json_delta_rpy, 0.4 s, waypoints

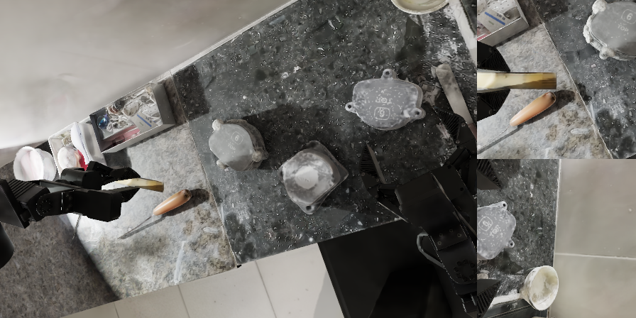R 279 -216 165, 83 14 -54, 16 -99 -2, 103. L 349 320 152, 0 1 -100, -90 44 0, 21. Camera 246 -295 851, 9 45 -89, -31 -83 -46

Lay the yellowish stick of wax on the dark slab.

{"left": {"position": {"x": 54.5, "y": -148.8, "z": -33.4}, "rotation": {"roll": -0.3, "pitch": 0.0, "yaw": 9.8}, "grip": 0.10}}
